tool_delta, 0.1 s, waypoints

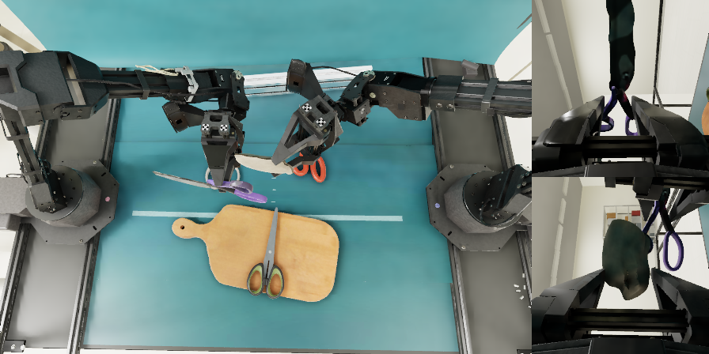R 13 516 179, -77 0 -64, 1 100 -2, 52. L -87 562 159, -7 -7 -100, 5 100 -7, 31. Camera 806, -1 96 29, 100 1 0

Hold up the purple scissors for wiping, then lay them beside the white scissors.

R496500493501517484460 L503519479477497512469
